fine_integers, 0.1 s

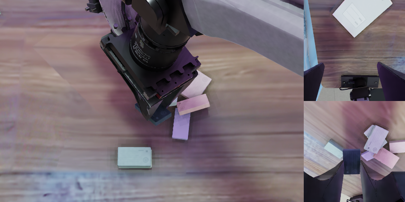R 226 -35 68, -7 23 -97, 60 -77 -22, 25. L 274 359 306, 45 1 -89, 3 -100 0, 87. Camera 0 -28 708, 34 -1 -94, 1 -100 1
22621,-3536,6812,-27489,-9292,-148,2544,27430,35898,30635,-30506,-543,-7269,8700

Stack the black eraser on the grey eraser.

21211,-2750,8010,-25517,-12363,-1348,1536,27442,35897,30654,-30502,-535,-7284,8700
